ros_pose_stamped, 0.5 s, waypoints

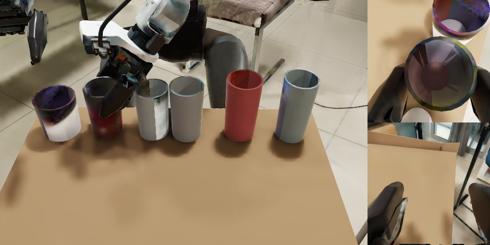R 377 -250 117, 94 7 -34, 7 -100 -1, 65. L 300 -150 -2, 15 -63 -76, -97 -23 1, 56. Camera 806 -57 374, -75 5 -66, 8 100 -1
right_pose: {position: {x: 0.3768, y: -0.2505, z: 0.1168}, orientation: {x: -0.818, y: -0.028, z: -0.574, w: 0.024}}
right_gripper: {position: 0.0653}
left_pose: {position: {x: 0.3002, y: -0.1496, z: -0.0021}, orientation: {x: 0.738, y: -0.580, z: 0.268, w: 0.217}}
left_gripper: {position: 0.0563}

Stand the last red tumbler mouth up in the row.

right_pose: {position: {x: 0.3768, y: -0.2503, z: 0.1167}, orientation: {x: -0.818, y: -0.027, z: -0.574, w: 0.024}}
right_gripper: {position: 0.0661}
left_pose: {position: {x: 0.3001, y: -0.1494, z: -0.0026}, orientation: {x: 0.739, y: -0.579, z: 0.269, w: 0.216}}
left_gripper: {position: 0.0713}
